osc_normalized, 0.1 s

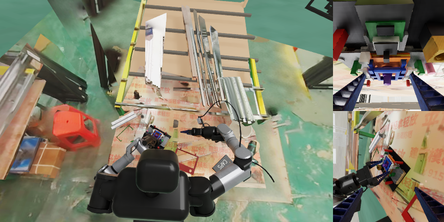R 397 -183 181, 20 83 -52, 16 -56 -82, 103. L 391 39 55, 47 -24 -85, 46 89 0, 86. Camera 10 -49 1379, 42 1 -91, 5 -100 1

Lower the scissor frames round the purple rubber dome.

[0.000, 0.000, 0.000, 0.000, 0.000, 0.000, -0.99, 0.000, 0.000, 0.000, 0.017, 0.027, -0.001, -0.42]
